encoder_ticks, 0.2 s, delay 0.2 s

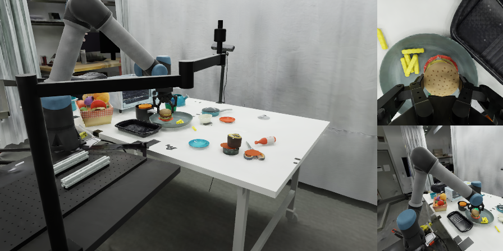R joints -204 -66 111 -135 -90 117, 557 -103 82, 1 0 -100, -63 78 0, 60. Camera -576 -1071 524, 77 55 -33, 58 -81 0
-277,1297,3311,510,1027,3378,60

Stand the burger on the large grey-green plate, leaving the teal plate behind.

-273,1323,3313,483,1021,3376,21
